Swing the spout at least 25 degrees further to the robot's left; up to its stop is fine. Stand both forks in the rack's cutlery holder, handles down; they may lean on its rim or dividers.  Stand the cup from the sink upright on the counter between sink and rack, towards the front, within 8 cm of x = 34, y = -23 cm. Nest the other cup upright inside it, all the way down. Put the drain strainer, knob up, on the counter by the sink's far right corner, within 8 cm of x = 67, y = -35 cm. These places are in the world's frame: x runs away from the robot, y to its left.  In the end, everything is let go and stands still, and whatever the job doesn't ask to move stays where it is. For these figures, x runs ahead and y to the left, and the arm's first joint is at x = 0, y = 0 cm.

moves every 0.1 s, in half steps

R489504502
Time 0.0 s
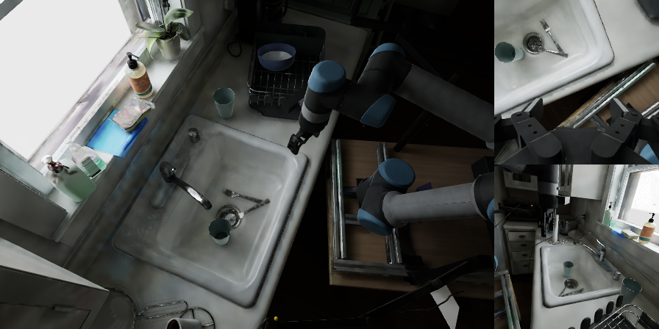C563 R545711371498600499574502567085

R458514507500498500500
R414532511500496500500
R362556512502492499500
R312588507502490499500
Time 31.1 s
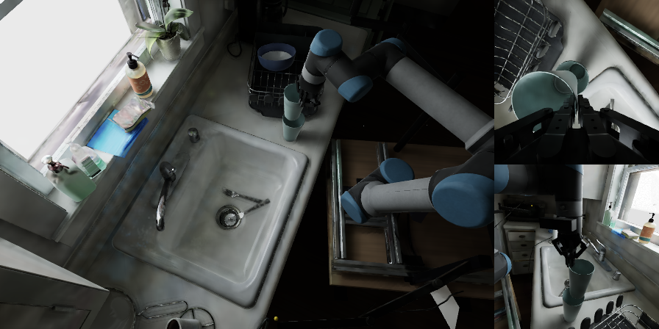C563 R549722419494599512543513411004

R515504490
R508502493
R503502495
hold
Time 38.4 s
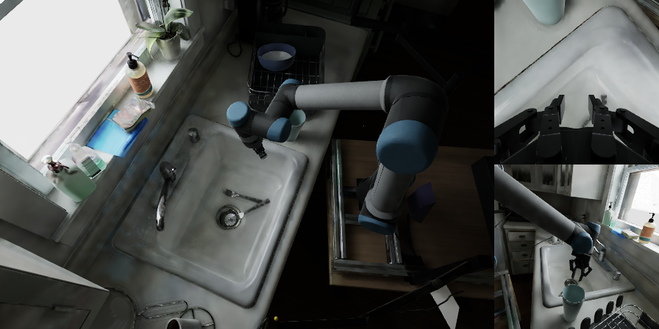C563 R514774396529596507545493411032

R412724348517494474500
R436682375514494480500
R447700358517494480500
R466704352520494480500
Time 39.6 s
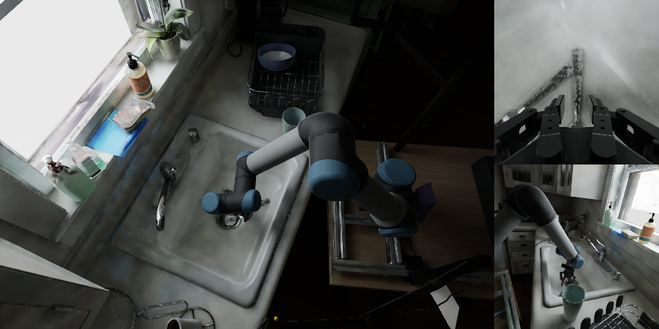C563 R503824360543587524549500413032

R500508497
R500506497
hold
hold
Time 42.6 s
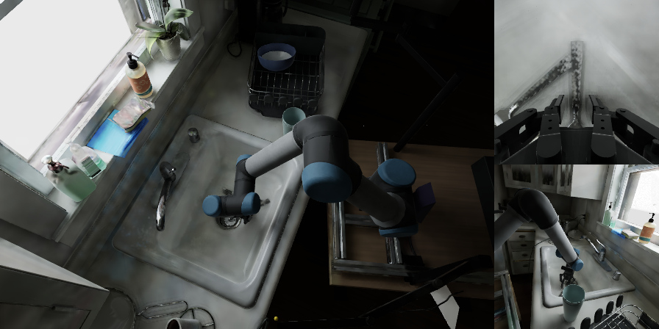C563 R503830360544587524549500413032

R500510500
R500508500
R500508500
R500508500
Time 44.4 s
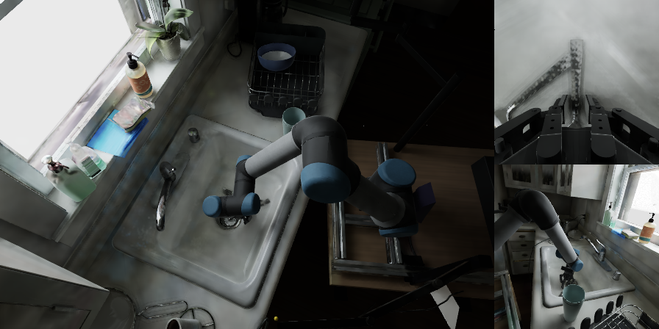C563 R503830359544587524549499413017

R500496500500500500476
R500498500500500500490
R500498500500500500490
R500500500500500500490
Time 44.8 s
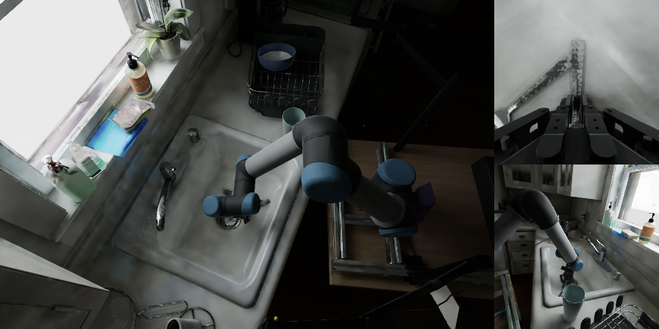C563 R503830359544587524549500413010

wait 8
R501496502
R501490502
R503448503
R502404506
R507366523507508505490
R511340540512514511490
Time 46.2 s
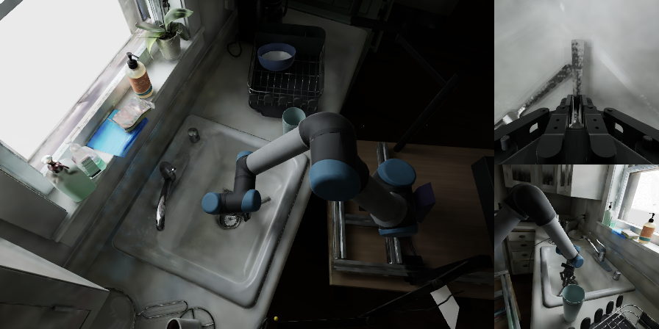C563 R503821360543587525549500413010

R516326561517522514490
R515364553516518512490
R517362562517522514490
R520358568519524515490
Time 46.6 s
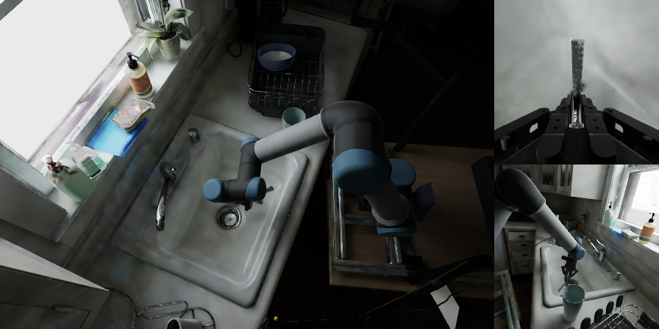C563 R505803367541587527541509409010

R522344577522526516490
R520374562517522514490
R521368567519522515490
R521362569519524515490
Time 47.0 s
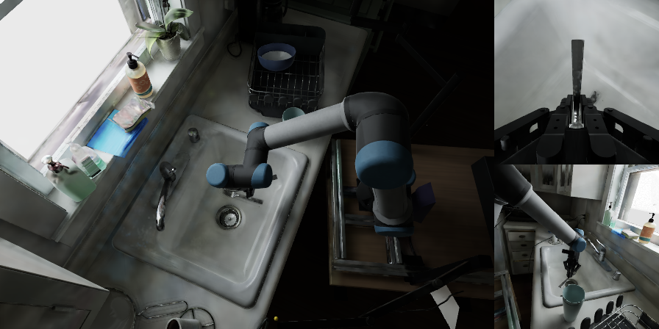C563 R507786374538588530531519407010

R522346577523528517490
R524332582524530519490
R520368565520524514490
R520362568519524515490
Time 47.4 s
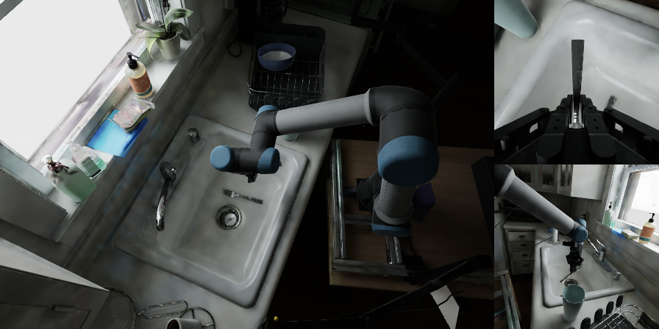C563 R510769383535587534520529406010

R519358571520526517490
R520342578523528517490
R516372563517522514490
R518364566519524515490
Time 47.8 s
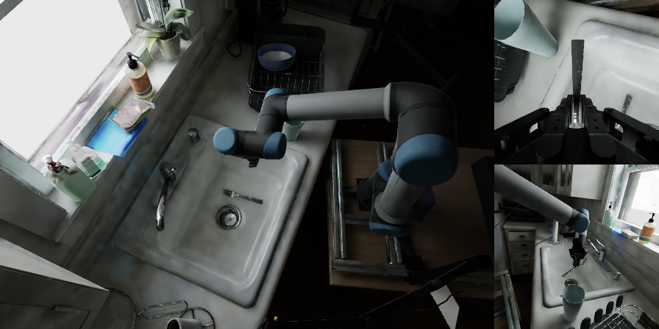C563 R512752391533586538508537407010

R519358571520526517490
R520342578523528517490
R518372564519522515490
R518364566520524514490
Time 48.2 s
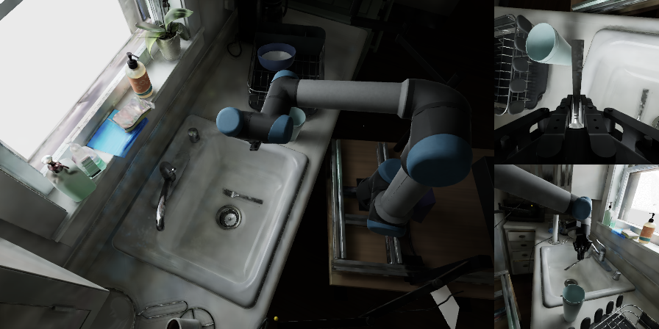C563 R514736399532585541496545411010

R521358569522526516490
R516386555516520512490
R513416542512516511490
R508448525508508506490
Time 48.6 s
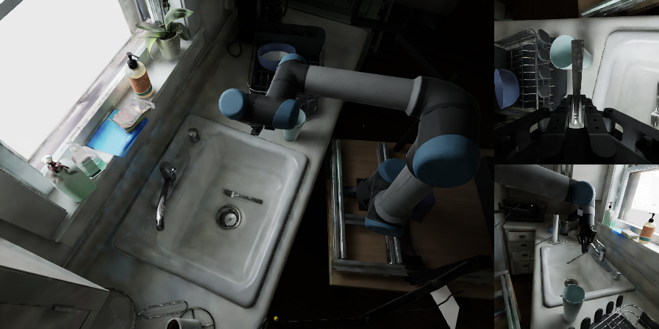C563 R516723405531584544486550415010

R505470514504504505490
R502484509
R501490507
R501494504
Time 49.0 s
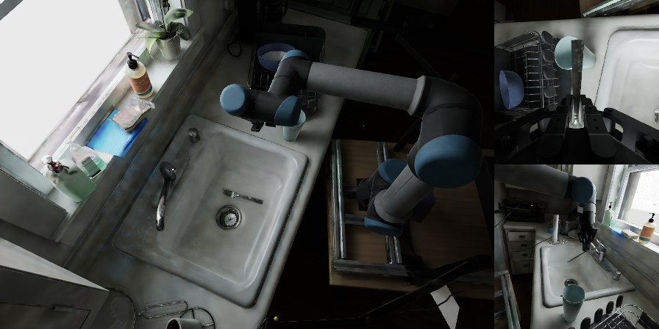C563 R516720407531584545484551416010

R500496503
hold
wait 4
R495502512503504500490
R483502547511516506490
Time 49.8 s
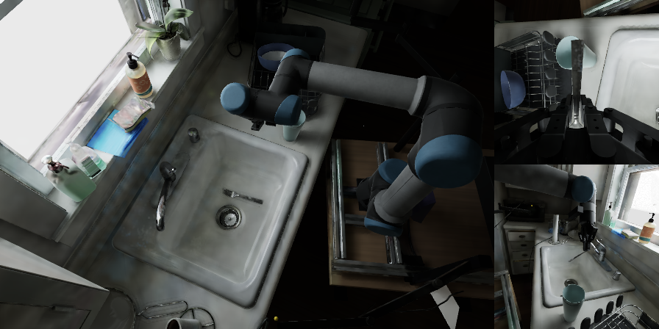C563 R516720407530584545484552416010

R467502606524532519490
R453500677540552531490
R447498749557572543490
R459498714550560536490
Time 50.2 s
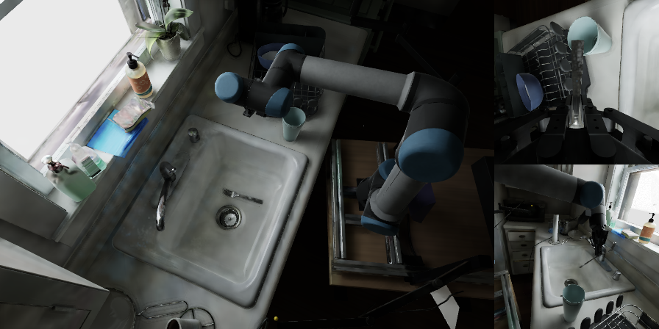C563 R511719425530580552463560429010

R471496762562574544490
R495494804573586550490
R503496750561570542490
R533494793573584550490
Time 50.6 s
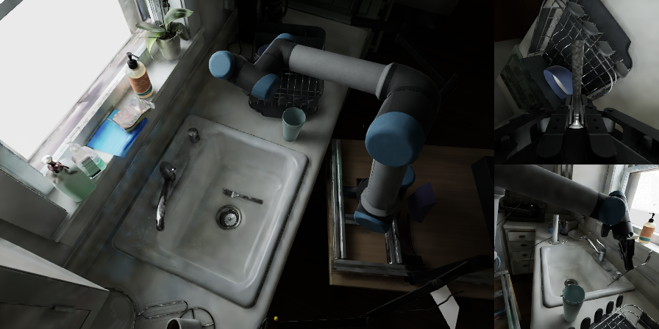C563 R509718457534571562434565462010

R532498716556562536490
R566496758569576546490
R556498695554558535490
R592498736569572543490
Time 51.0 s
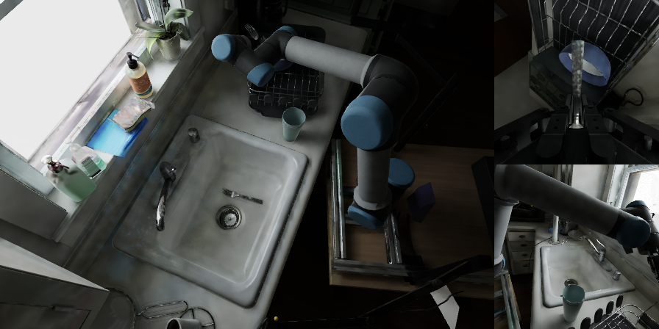C563 R515717486542560568418557500010

R630498758583582547490
R615500710568568539490
R644502717577574539490
R664506702578572538490
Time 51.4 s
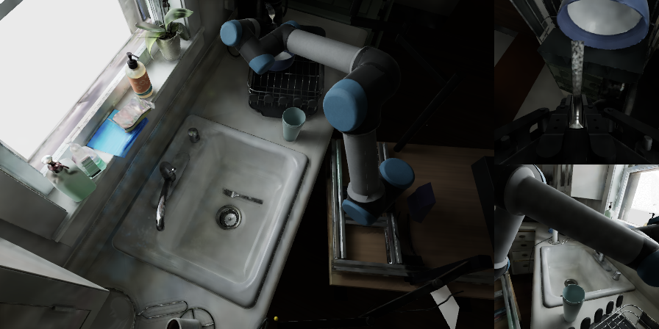C563 R529717513554547570416536541010

R633506655563556530490
R641508640563554527490
R630510615557548522490
R607510589546538519490
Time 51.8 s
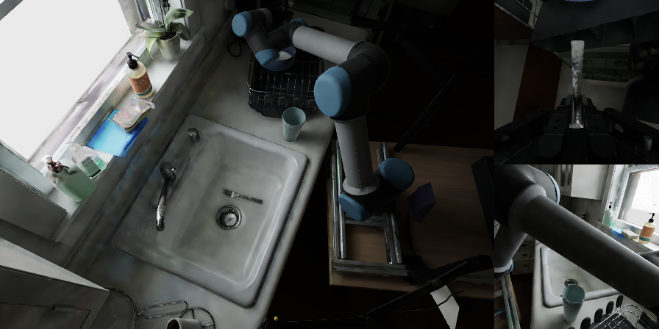C563 R546717531565535567426511566010

R577510560532528512490
R549508537519516507490
R526508520511510504490
R512506511505504503490
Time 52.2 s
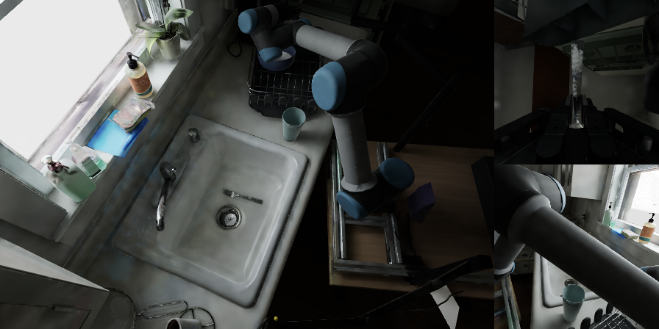C563 R553717536570531565432501573010

R505506506
R503506503
R501506502
R500506500
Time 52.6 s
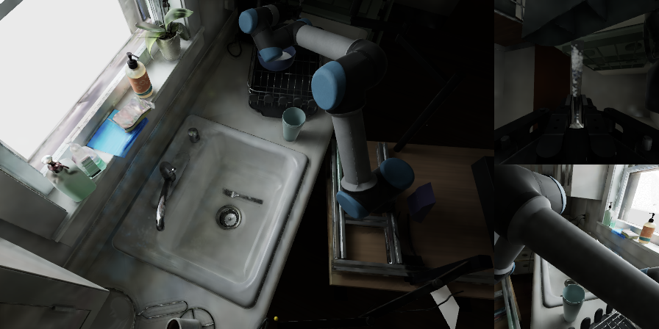C563 R554717537570531565432500573010

R500504500
R499504498
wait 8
R501510502496500501490
R504522505493500504490
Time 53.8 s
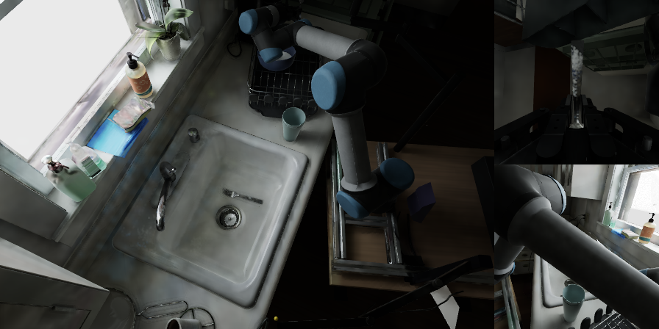C563 R554719537570532564432500573010

R507532508490502506490
R509540511487502509490
R512544511485502510490
R513544512485502510490
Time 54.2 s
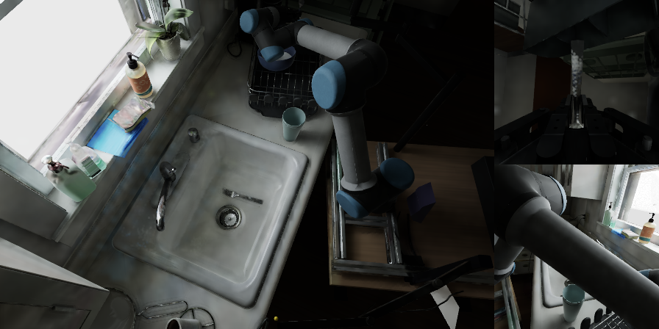C563 R554724538569537562432502573010

R511532509489502509490
R511530509489502509490
R512532511489500509490
R512536511488500511490
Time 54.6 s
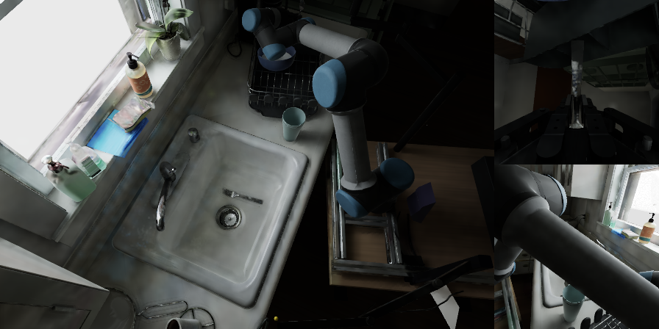C563 R555728539568543560432504574010

R513538512487500509490
R513542512485502510490
R513544512485502510490
R509534511488502508490
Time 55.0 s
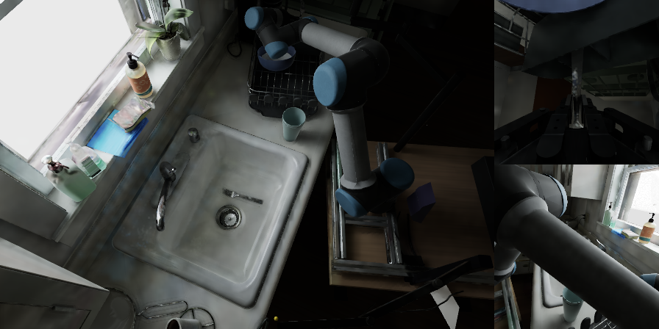C563 R556733540566549557432506573010

R511536512488502508490
R511536512488502508490
R512540514487502509490
R512544514485502510490
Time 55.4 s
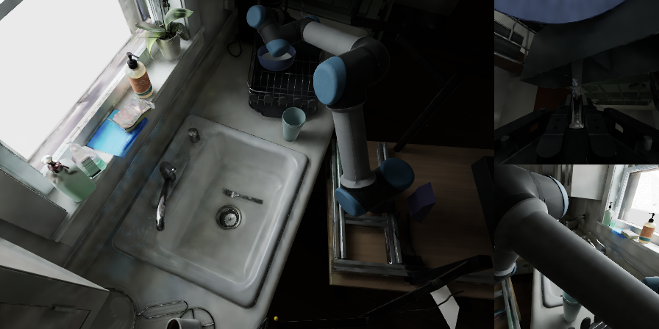C563 R557738541565554554432507573010

R512546514486502512490
R512546514486502512490
R511536512489500509490
R509530511492500507490
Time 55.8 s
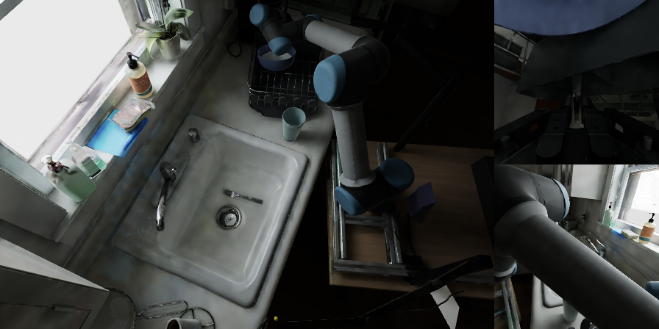C563 R559743542562560550432509573010

R508524509
R507516508498500501521
R505510506500500500521
R504506505500500500521
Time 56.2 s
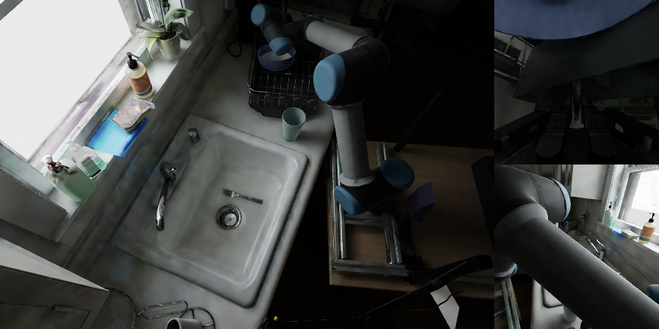C563 R559745542561561550432509573012

R504504505500500500521
R503502503500500500519
R504502502
R504502502
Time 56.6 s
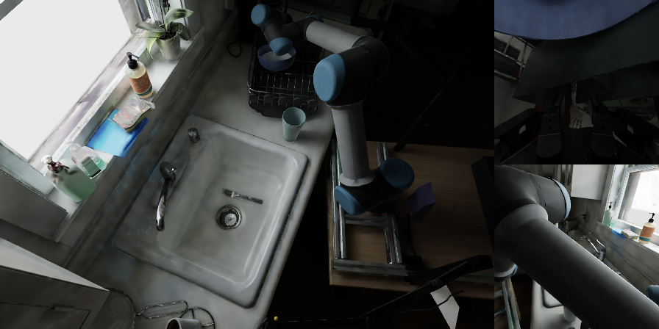C563 R559746543561561550432509573031

hold
hold
hold
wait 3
R476470481
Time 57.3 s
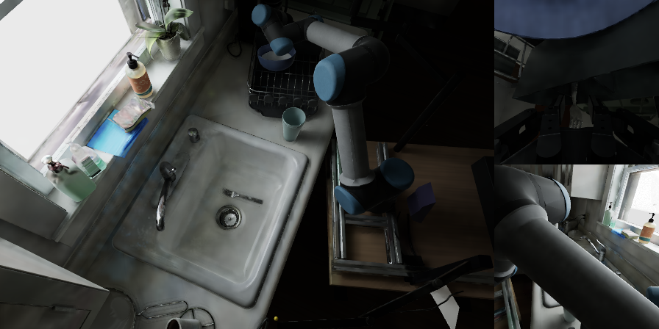C563 R560746543561561550432509573032

R454440463
R443410438
R439384421
R452402433
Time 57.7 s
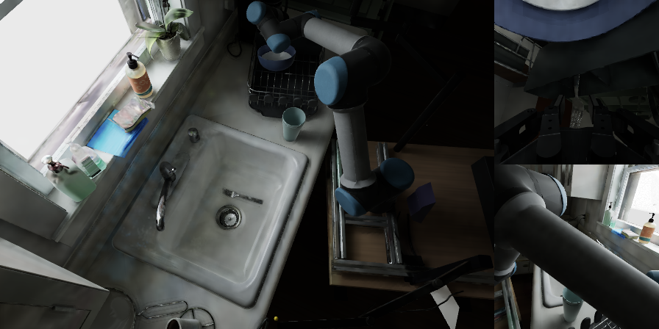C563 R554739537562562549432510573032

R468424451
R481450472
R490468485
R493478492
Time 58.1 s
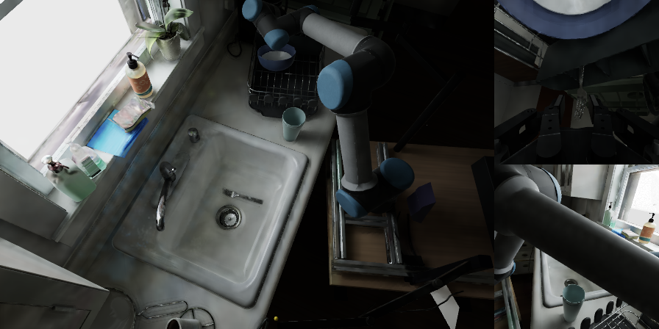C563 R551732532562561549432510573032

R497490500
hold
R502504506
R502508506
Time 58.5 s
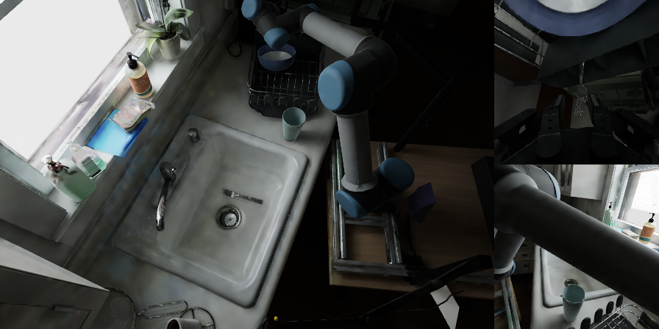C563 R550730531561561550432509573032

R502508506
R504508505
R503510503
R501508502
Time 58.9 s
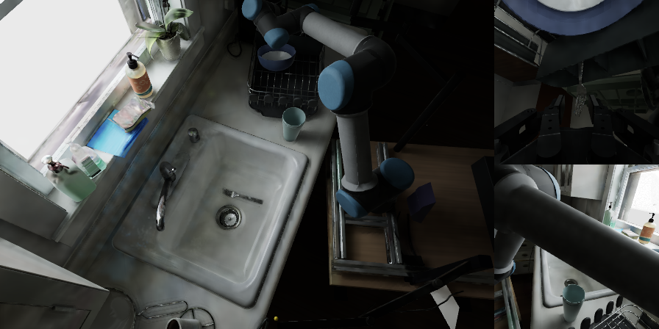C563 R551730532561561550432508573032

R501508502
R500506500
hold
hold
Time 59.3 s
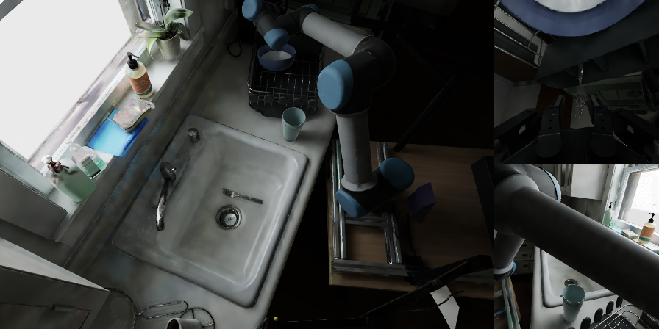C563 R551731532561561550432509573032

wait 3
R488502489496498501500
R451512463483486502500
R399526418466470503500
R338540357444450503500
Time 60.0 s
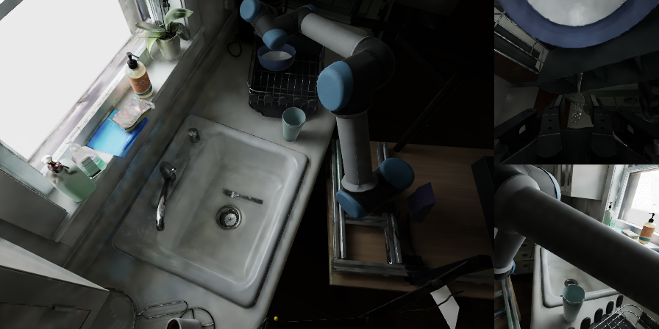C563 R546733528559565548429514569032

R283548286422430505500
R317536312435440504500
R297536250420428503500
R353522304442446503500
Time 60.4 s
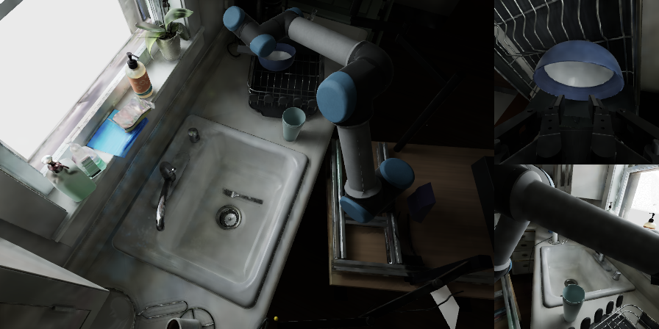C563 R522740505546579540414529541032

R334522231425430502500
R375512288443446502500
R358508204425430502500
R397500266443446502500
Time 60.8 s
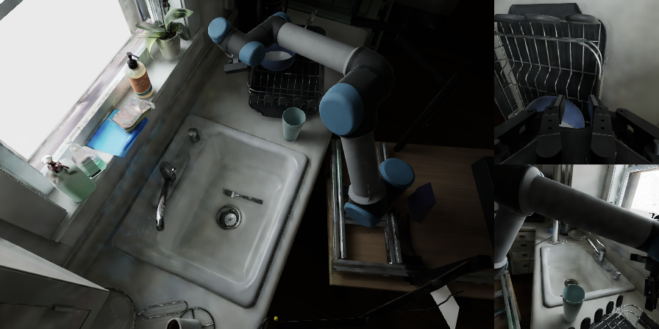C563 R505743476537589526407536508032

R389492182425432502500
R420488251442448500500
R421478173425434502500
R446478247442450500500
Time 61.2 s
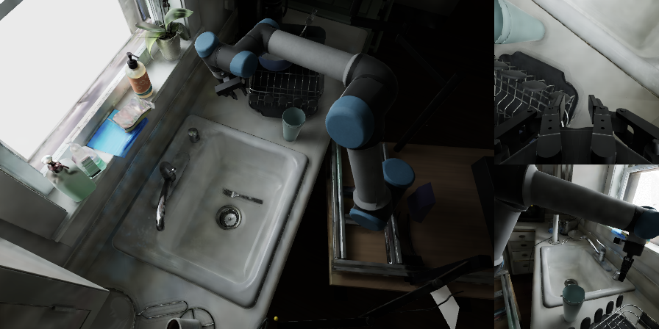C563 R494743442532594508409533475032

R455464181429438501500
R471466254446454502500
R484452203435446501500
R492458276450460501500
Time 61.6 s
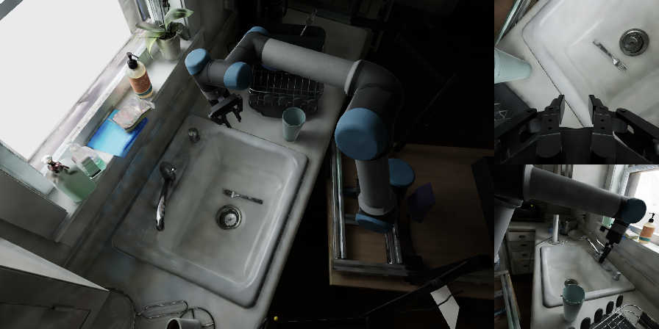C563 R489740409533594490418523448032

R505446238442456500500
R517440230440456502500
R517448286453464501500
R522448300456468501500
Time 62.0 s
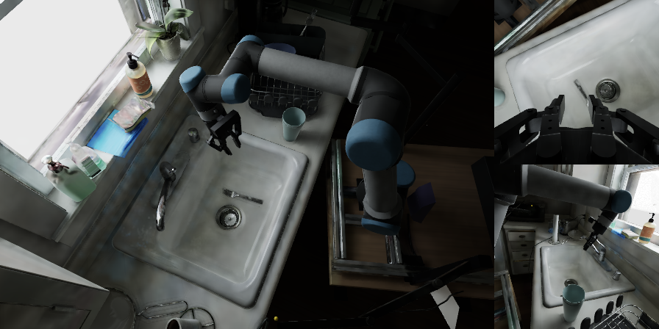C563 R490735379536590475428509431032

R521456348467476502500
R515466396477482501500
R510476435486488502500
R505484464493494501500
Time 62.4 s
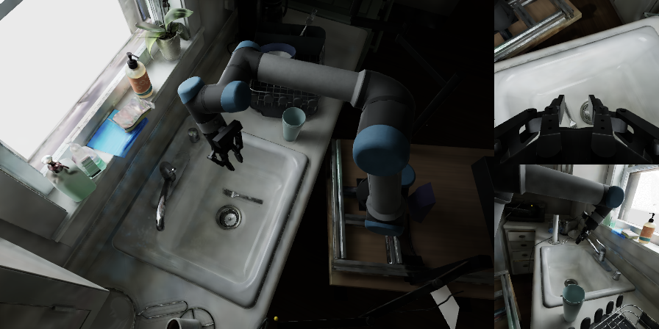C563 R492732365538586468434501425032

R503488482
R502490490
R500490494
R500492497
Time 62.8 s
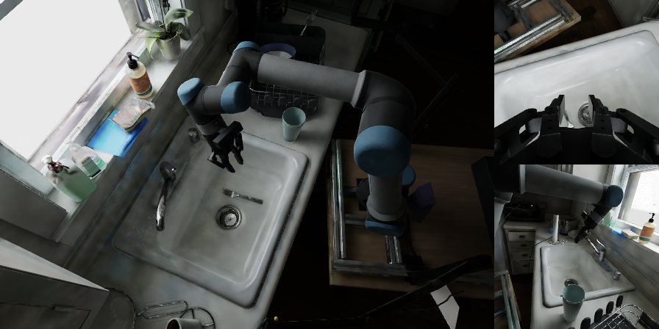C563 R493731363539586467434501425032

R499494498
hold
hold
hold
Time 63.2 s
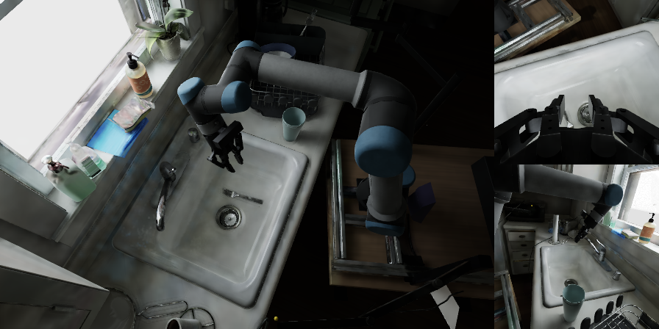C563 R492730363538586467434500425032

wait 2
R497516505
R488554513500498500500
R477612525
R469680540500496500500
R470748550500494500500
